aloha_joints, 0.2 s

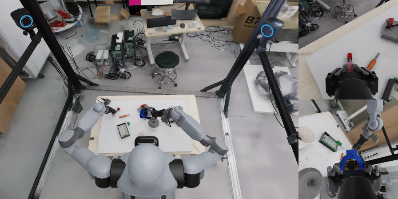R joints -22 49 -23 95 -14 18 -42, 511 33 198, 26 84 -47, 51 29 81, 76. L joints 5 -39 47 -67 -57 38 17, 626 295 34, 40 -27 -87, -55 -84 1, 16. Camera -157 -11 1459, 54 0 -84, -1 -100 0
[0.085, -0.684, 0.813, -1.177, -1.003, 0.668, 0.304, 0.18, -0.386, 0.851, -0.403, 1.657, -0.237, 0.321, -0.727, 0.85]

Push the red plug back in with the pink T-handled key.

[0.005, -0.614, 0.865, -1.311, -1.122, 0.734, 0.249, 0.00, -0.386, 0.851, -0.403, 1.657, -0.237, 0.321, -0.727, 0.39]
